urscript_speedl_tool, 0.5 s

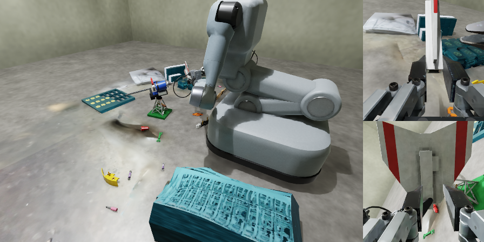R 100 477 1433, -96 13 -27, -6 80 59, 25. L 66 499 1385, -25 17 95, 95 -15 28, 17. Camera 770, 0 54 84, 100 -1 0

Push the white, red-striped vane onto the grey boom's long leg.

speedl(in_tool([0.072, 0.054, -0.045, -0.07, -0.17, -0.22]), a=5) # right
rq_move(192) # right
speedl(in_tool([0.033, -0.097, -0.055, 0.14, -0.06, -0.07]), a=5) # left
rq_move(255) # left
